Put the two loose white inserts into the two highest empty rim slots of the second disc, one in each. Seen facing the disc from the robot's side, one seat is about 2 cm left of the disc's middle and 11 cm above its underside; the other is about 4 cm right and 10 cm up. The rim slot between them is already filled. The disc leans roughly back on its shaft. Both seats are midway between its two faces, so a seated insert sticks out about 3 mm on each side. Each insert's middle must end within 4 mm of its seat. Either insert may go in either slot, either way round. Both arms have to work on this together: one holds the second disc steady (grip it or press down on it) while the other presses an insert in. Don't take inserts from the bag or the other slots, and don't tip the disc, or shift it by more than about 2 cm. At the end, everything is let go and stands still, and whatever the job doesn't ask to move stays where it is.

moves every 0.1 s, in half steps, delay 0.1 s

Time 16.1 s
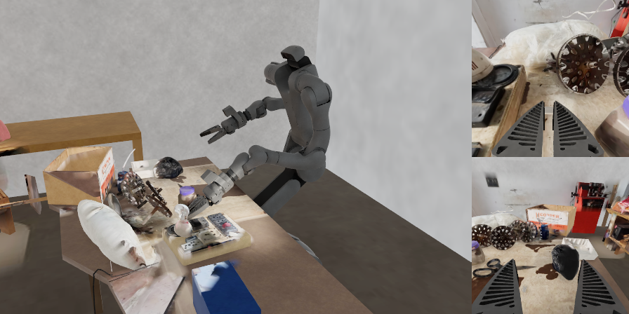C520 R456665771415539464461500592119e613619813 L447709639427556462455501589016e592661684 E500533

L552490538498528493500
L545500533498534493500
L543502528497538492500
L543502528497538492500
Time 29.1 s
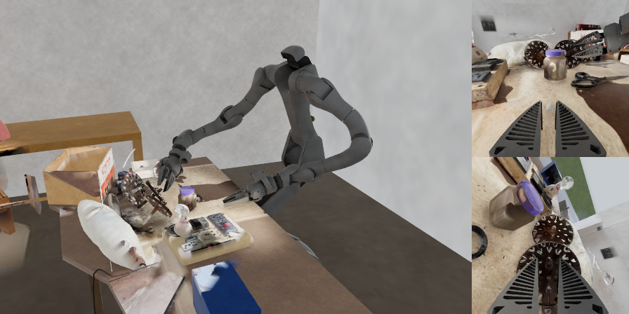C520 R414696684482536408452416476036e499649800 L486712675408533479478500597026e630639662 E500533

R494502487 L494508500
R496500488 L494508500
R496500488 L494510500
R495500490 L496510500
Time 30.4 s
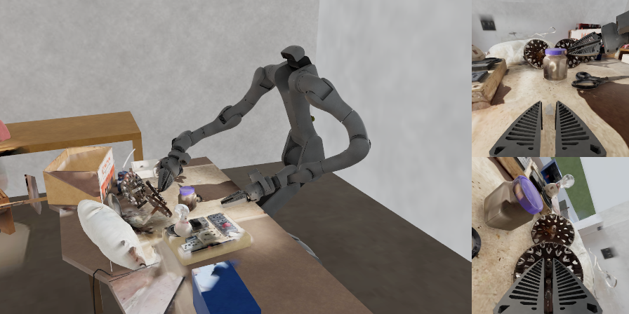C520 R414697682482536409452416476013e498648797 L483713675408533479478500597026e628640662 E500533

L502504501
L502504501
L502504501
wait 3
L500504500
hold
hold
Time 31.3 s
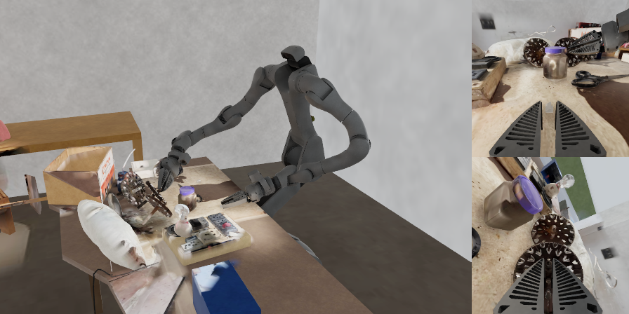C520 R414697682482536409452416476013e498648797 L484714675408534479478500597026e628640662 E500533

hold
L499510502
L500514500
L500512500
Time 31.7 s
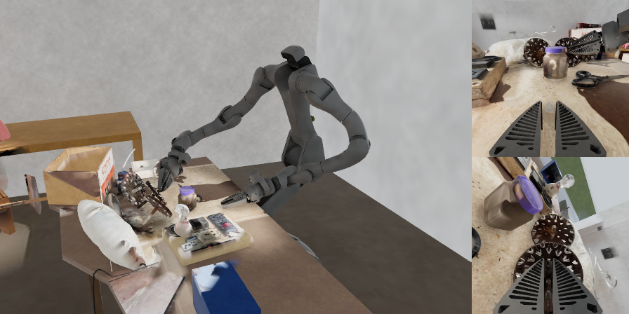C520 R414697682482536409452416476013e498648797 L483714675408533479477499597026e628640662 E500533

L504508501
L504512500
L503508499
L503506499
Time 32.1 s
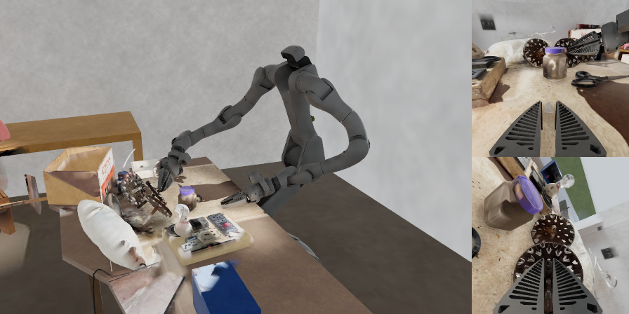C520 R414697682482536409452416476013e498648797 L483714675408533479478499597026e628641663 E500533

L504506500
L500500500500500500500
hold
L502498501
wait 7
L501498496
L502498494
L500498494500500500495
L499498497500500500495
L498498499500500500495
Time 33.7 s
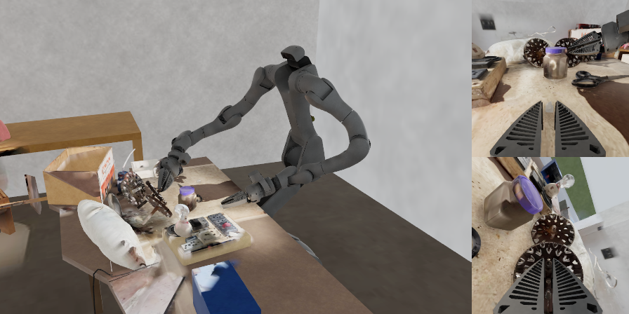C520 R414697682482536409452416476013e498648797 L484714675408533479478499597020e628640662 E500533

L500500500500500500495
L501500498500500500495
L501498498500500500495
L499498497500500500495
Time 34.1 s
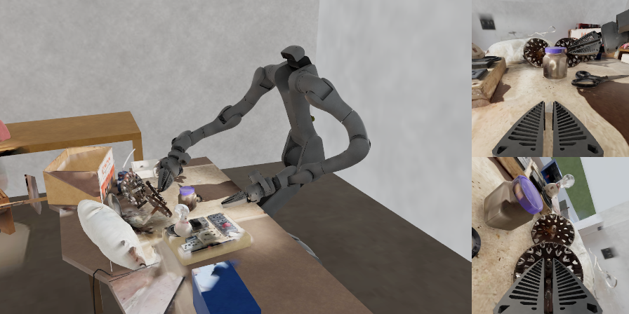C520 R413697682482536409452416476013e498648797 L484714675408533479478499598014e628640662 E500533

L498500499500500500495
L499500497500500500495
L499500497500500500495
L499500497500500500495
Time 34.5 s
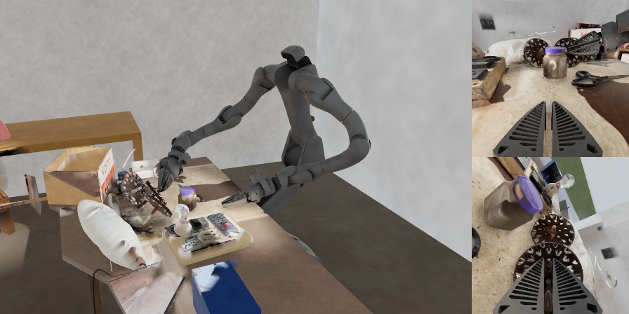C520 R413697682482536409452416476013e498648797 L484714675408533479478500598011e628640662 E500533

L498498499499500502508
hold
hold
hold
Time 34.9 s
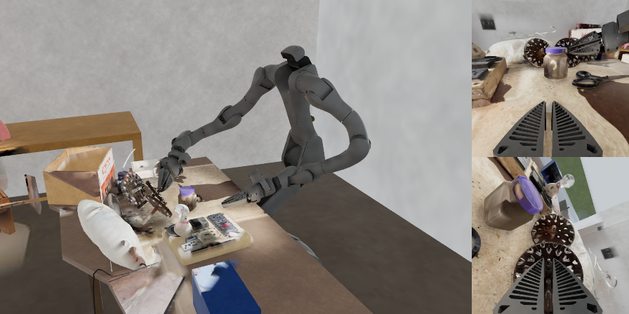C520 R413697682482536409452416476013e498648797 L484714674408533479478499597011e628640662 E500533

hold
L500490500
L501482503
L511472504
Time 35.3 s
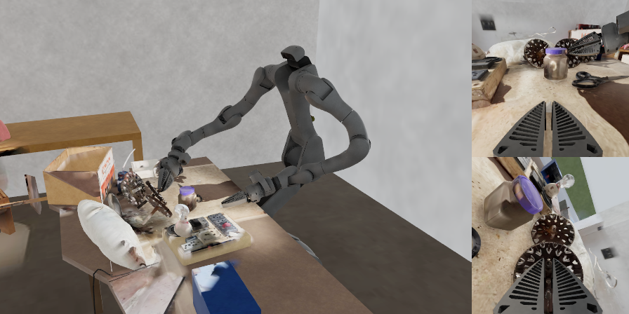C520 R413697682482536409452416476013e498648797 L484713675408533479478499598011e629640662 E500533

L520468504
L516482502
L508496501
hold
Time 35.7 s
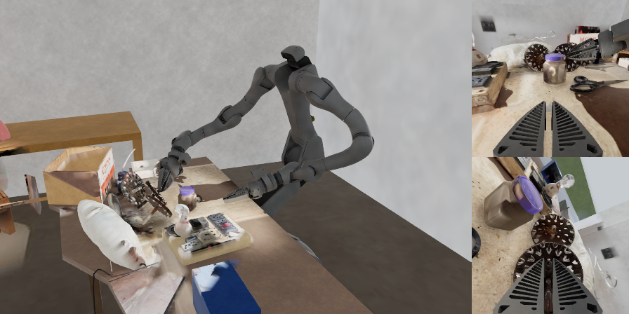C520 R413697682482536409452416476013e498648797 L486708675408532479478499598011e631637661 E500533

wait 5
L480480490515494500500
L460462482530488501500
L448452484535486503500
L448452484535484503500
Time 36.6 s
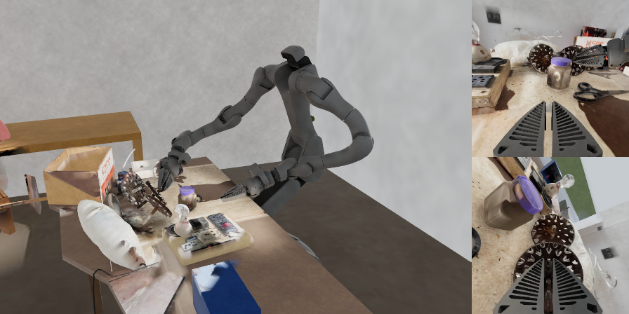C520 R413697682482536409452416476013e498648797 L482704672409536478472487595011e631637661 E500533

L446450483535484503500
L445448481535484505500
L445448481536486506500
L445448481536486506500
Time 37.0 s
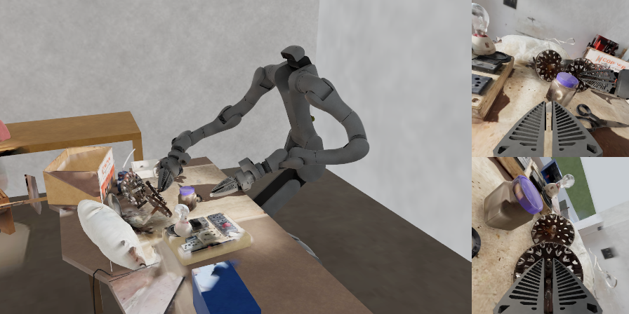C520 R413697682482536409452416476013e498648797 L472696668411540478462464585011e628641663 E500533

L445448481535484503500e469536529
L445448481535484503500e462542532
L441450487536486506500
L439452491535486505500
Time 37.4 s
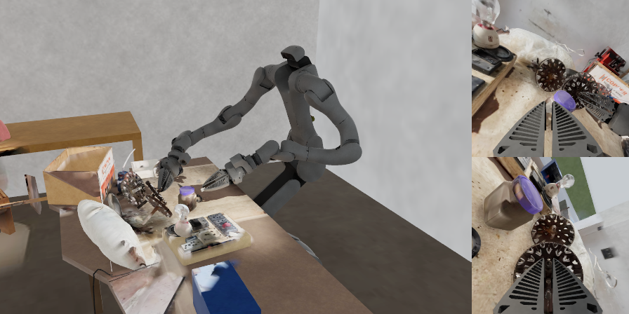C520 R413697682482536409452416476013e498648797 L463687664413544479454444569011e621647667 E500533

L435462500535484505500
L431468507536484506500
L428482519537484504500
L424486524537484504500
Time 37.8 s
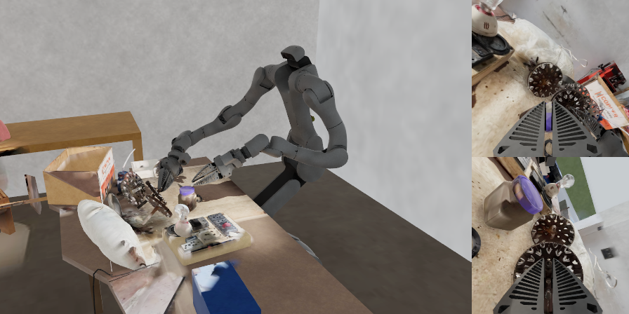C520 R413697682482536409452416476013e498648797 L451682664414548480449429549011e609655673 E500533

L423488526536484506500e412534564
L423488526536484506500e414526569
L425490531539484505500
L423488532539486505500
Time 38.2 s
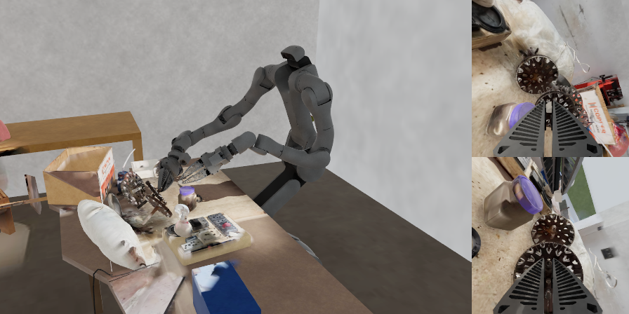C520 R413697682482536409452416476013e498648797 L438681668416551482446419524011e593661684 E500533

L424488530539484505500
L425488531537484504500
L452490524525492503500
L458490520520494504500
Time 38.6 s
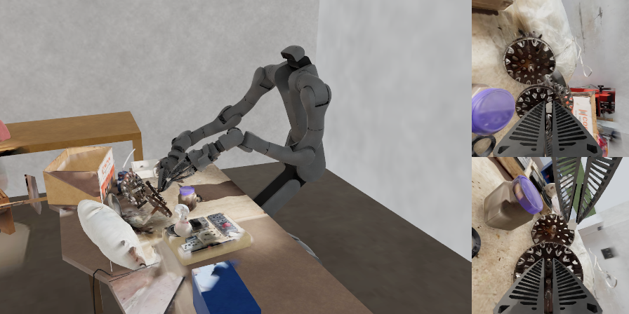C520 R413697682482536409452416476013e498648797 L425680673416553486447415499011e578662692 E500533

L457496517523490503500
L455496517523490503500e454494491
L467496513516494502500e470496473
L477502499506498500500
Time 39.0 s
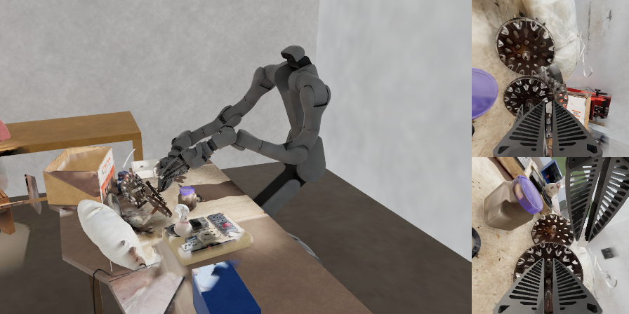C520 R413697682482536409452416476013e498648797 L417679676416553489448416485011e570661694 E500533

L480508496
L479508498
L482506497504498501500e488496471
L486504499e491496468
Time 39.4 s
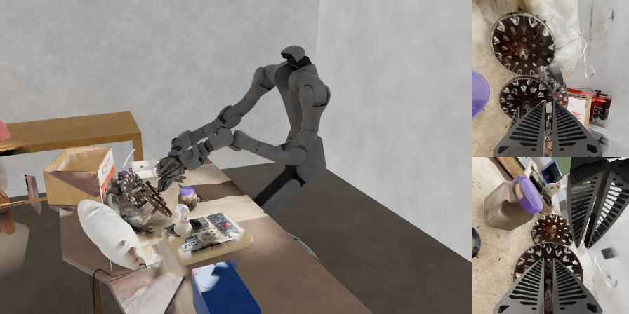C520 R413697682482536409452416476013e498648797 L414681676416554489448416483011e567660690 E500533

L488506493
L486504497
L487504501
L489502500
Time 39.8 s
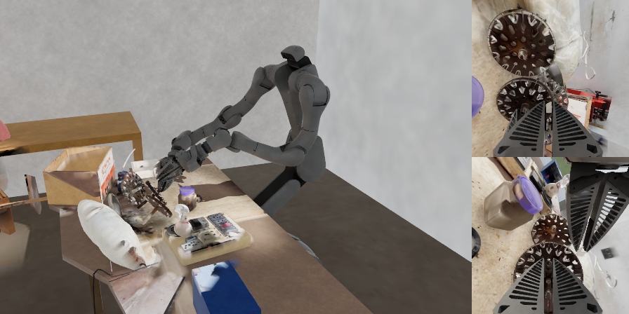C520 R413697682482536409452416476013e498648797 L412682674416554489449416483011e566660686 E500533

L493500502e495498485
L496500500e497498486
hold
L497500503
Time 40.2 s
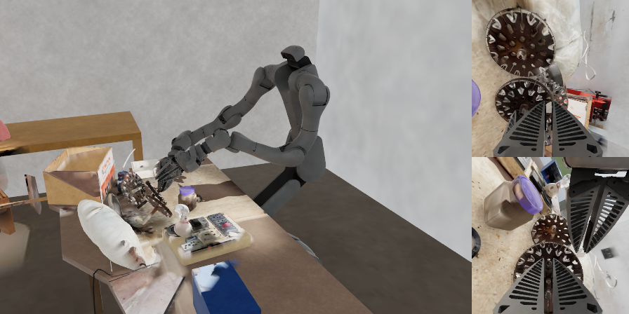C520 R413697682482536409452416476013e498648797 L411682674416554489449416483011e565659685 E500533

L497498503
L497498503
L499500504
L499500504
L499500504
L499500504
L499500504
hold
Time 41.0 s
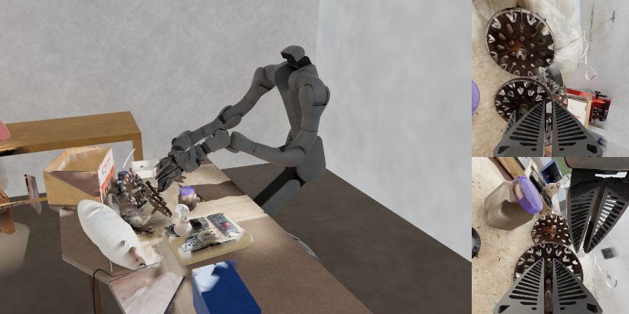C520 R413697682482536409452416476013e498648797 L411682674416553489449416482011e565659684 E500533

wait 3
L494502498502502501500
L490506494
L489506489500502500500
L495504496
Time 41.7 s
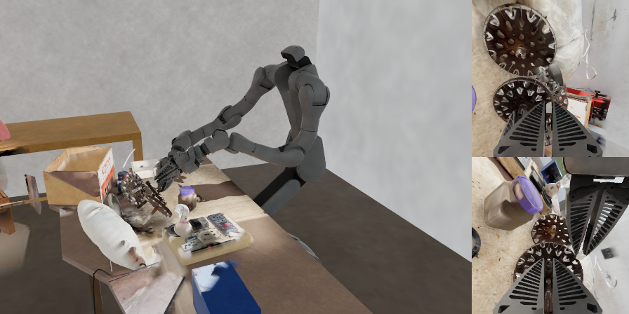C520 R413697682482536409452416476013e498648797 L410683674416553490449416481011e565659683 E500533

L495502496499502502500
L493504495501504503500e502498479
L492508493e499496476
L494506489
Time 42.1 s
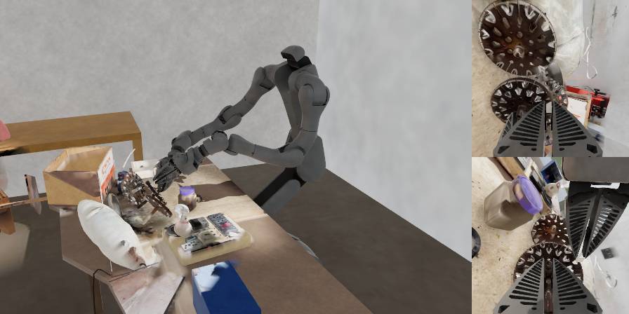C520 R413697682482536409452416476013e498648797 L408684674415552492449416482011e564659681 E500533

L496502494
hold
hold
hold
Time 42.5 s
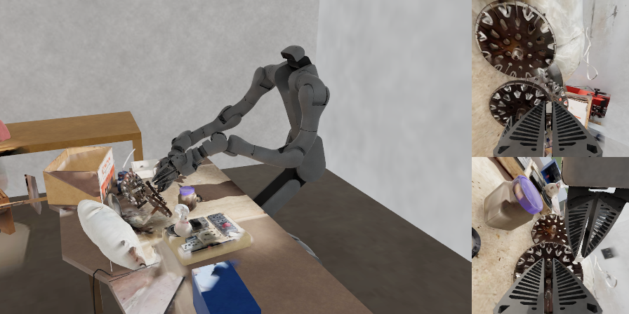C520 R413697682482536409452416476013e498648797 L408685673415552492449416482011e564658680 E500533

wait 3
L498500499
hold
hold
L500500500
L498500499
hold
L498500499
hold
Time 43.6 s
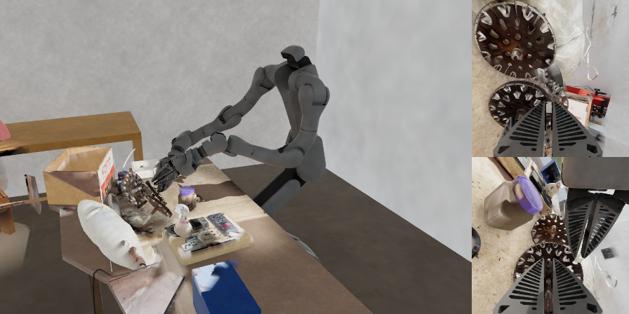C520 R413697682482536409452416476013e498648797 L407685673415552492449416482011e563658680 E500533

L500502500
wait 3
L500502500
hold
hold
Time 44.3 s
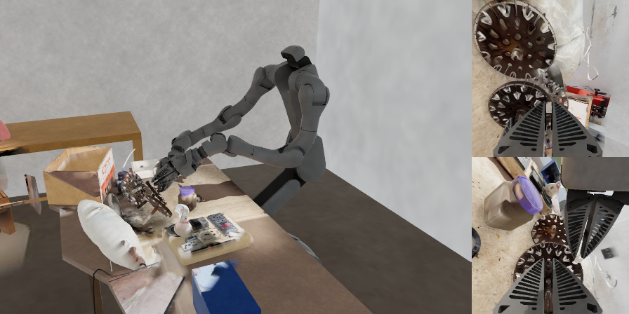C520 R413697682482536409452416476013e498648797 L407685672415552492449416482011e563658680 E500533

hold
L500500500
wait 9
L497500501
hold
L496500500
hold
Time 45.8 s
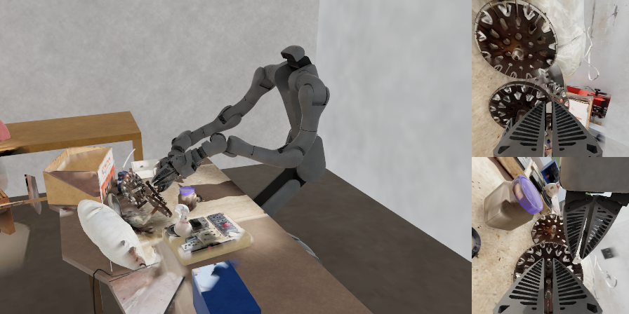C520 R413697682482536409452416476013e498648797 L407686672415553492449416482011e563658680 E500533

L496498499
L496498499
L496500499
hold
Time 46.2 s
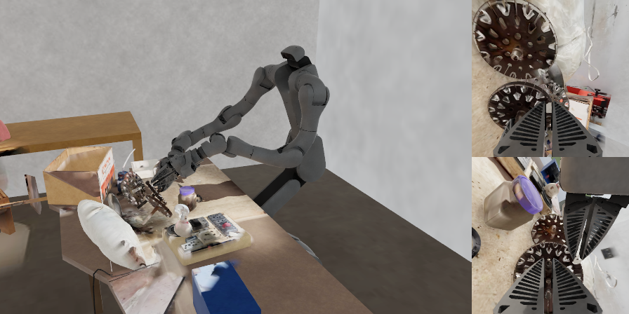C520 R413697682482536409452416476013e498648797 L406686672415553492449416482011e563658679 E500533

L498500499
L498500499
L496500499
L498500499
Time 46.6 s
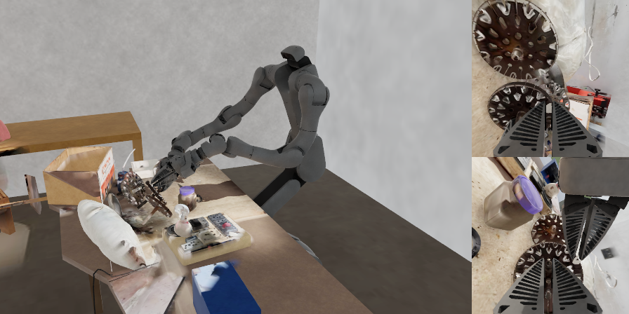C520 R413697682482536409452416476013e498648797 L406687672415553492449416482011e563658679 E500533

L498498499
L498500499
L496500499
L500500500
L500500500
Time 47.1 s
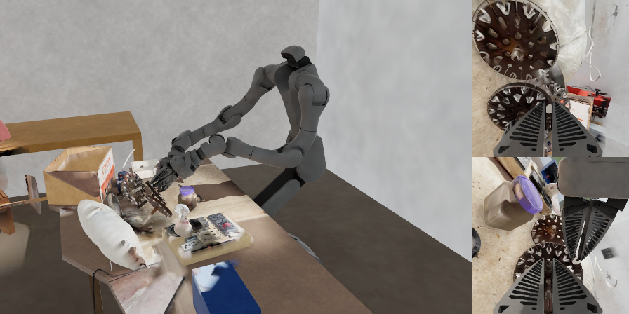C520 R413697682482536409452416476013e498648797 L406687672415553492449416482011e562658679 E500533

hold
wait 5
L500500500500500500514
L500500500500500500510
hold
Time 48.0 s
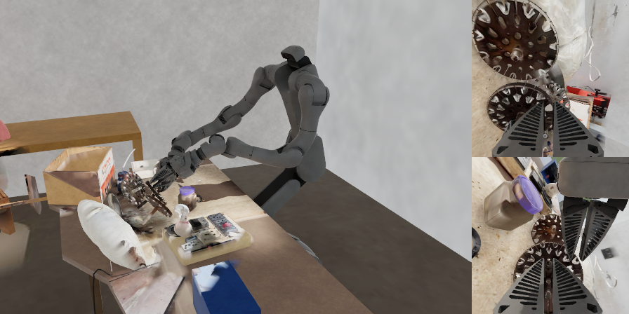C520 R413697682482536409452416476013e498648797 L406687672415552492449416482018e563658679 E500533

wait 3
L504496501
L507494503
L503496508500500500486
L498498510500500500486
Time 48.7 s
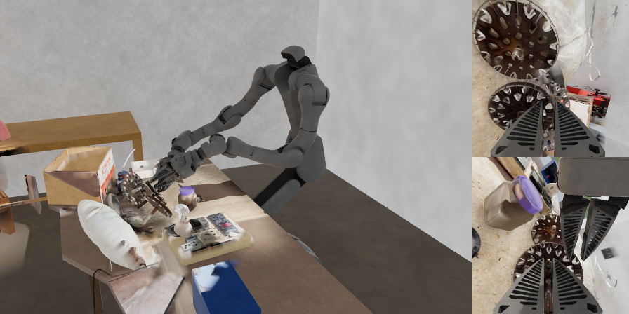C520 R413697682482536409452416476013e498648797 L406687672415552493449416482015e563658680 E500533

L496500511
L495502507498498499506
hold
L498496499
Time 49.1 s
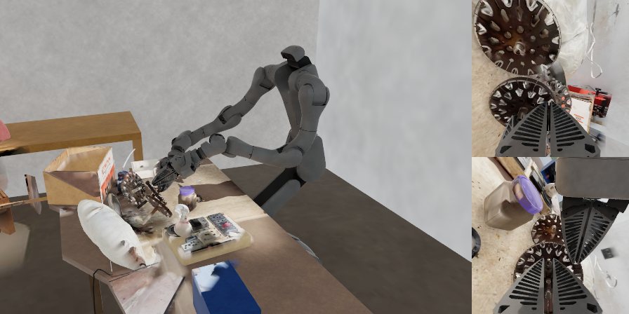C520 R413697682482536409452416476013e498648797 L406687675415553493449416482003e563658680 E500533

L500496496
L500496496
L500496496
L500496496
L499496497
L498496499
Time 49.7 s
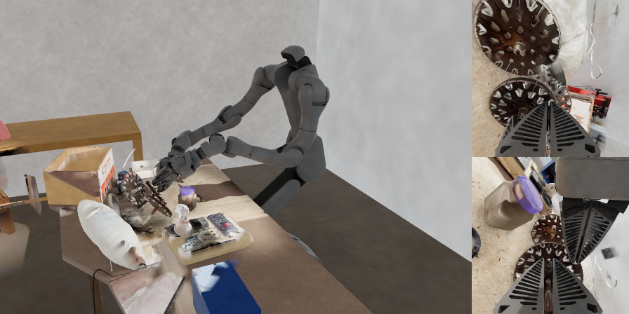C520 R413697682482536409452416476013e498648797 L406687674415553492449416482003e562658681 E500533

L498496499
L498496499
hold
hold
hold
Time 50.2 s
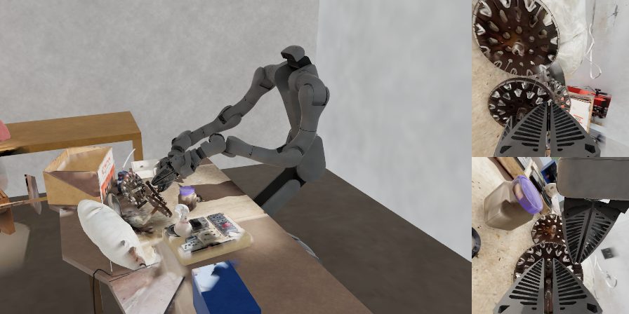C520 R413697682482536409452416476013e498648797 L406687674415553492449416482003e562658681 E500533

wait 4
L496502499
L496502499
L498504499
L498506499
L498506499
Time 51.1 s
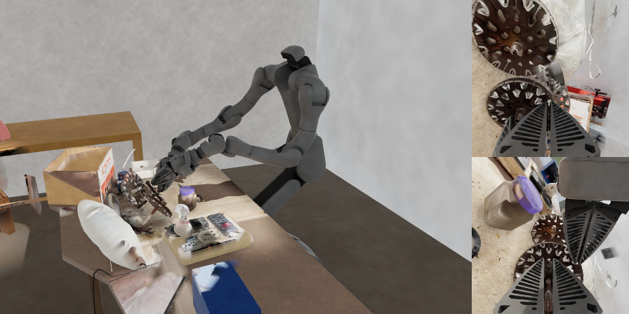C520 R413697682482536409452416476013e498648797 L405687674415552492449416482003e562658680 E500533

hold
hold
L500502500
L500500500
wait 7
R500498500500500500519 L506496502
R500498500500500500519 L511492504
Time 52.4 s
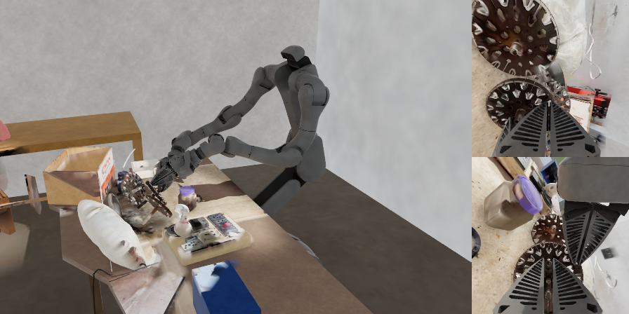C520 R413697681482536409452416476013e498648797 L405687674415553492449416482003e562658681 E500533

R500498500500500500523 L525472512
R499502502500500500509 L538456519
R500502504 L527468513
R500500504 L511488504
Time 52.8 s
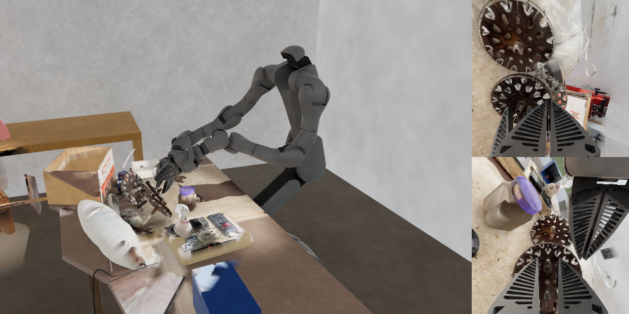C520 R413697681482536408452416476035e498648797 L409682676415553492449416482003e564659682 E500533

R503496514
R506494524
R511490547 L504502500497510497505
R515484566 L508504501495520491505
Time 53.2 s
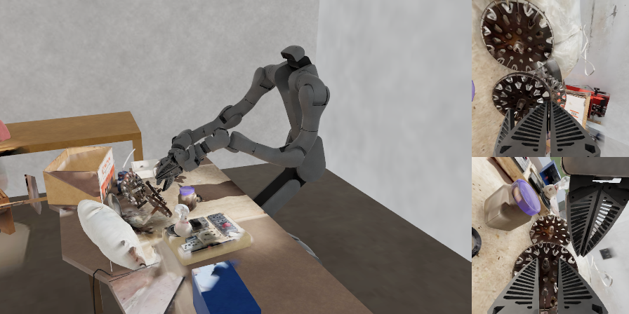C520 R414694684482535408452415477035e499649800 L410682677416553493448416483003e565659681 E500533

R511496547 L503498497496514494500
R522510543497512490500 L501494498495514496505
R532512549490524483500 L503500503496522494505e490482442
R546528557488528480500 L505502498495526491506e488476428
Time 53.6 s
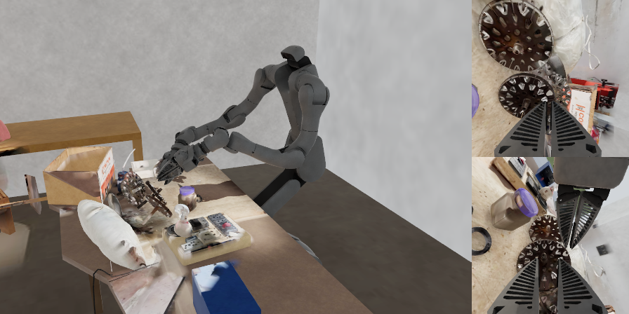C520 R415691693478533408448416482035e506652809 L412682677418557502443418490008e564657674 E500533

R551534550487528480500 L506504491492524488500
R548530547485528477500 L506502491492524488506
R549530545485528477500 L506502491493526491500
R547528544485528479500 L507504472491522490506
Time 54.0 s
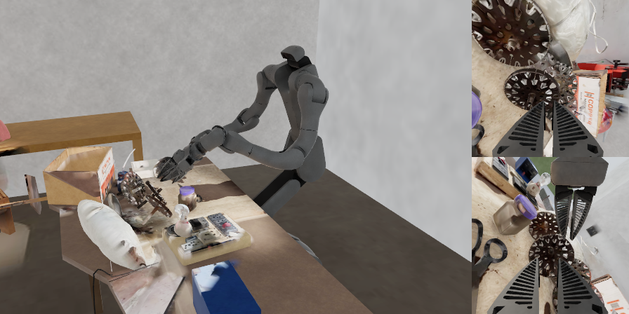C520 R422693703464527411436423503035e526657819 L413683679424563515436423504014e561650658 E500533

R547528544485528479500 L508504486493524491500e479432418
R544526546485528477500 L507502483491524490506
R544524546485528477500 L503500482491524490500
R544522546485530479500 L504500489493524491506
